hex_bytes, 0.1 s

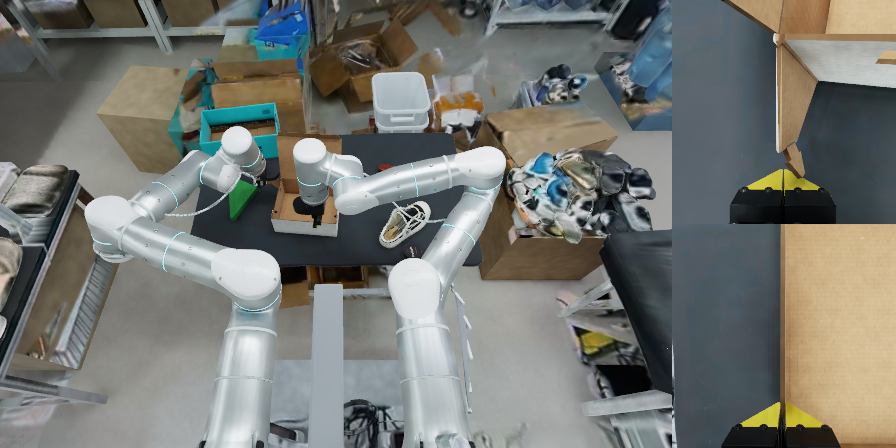R -94 1174 737, -1 100 1, 11 -1 99, 2. L -341 1196 965, -2 94 34, 4 34 -94, 0. Camera 1266, -2 85 53, 100 2 0

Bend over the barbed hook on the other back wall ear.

800800800800800800FFF8068017FE800800800FFF
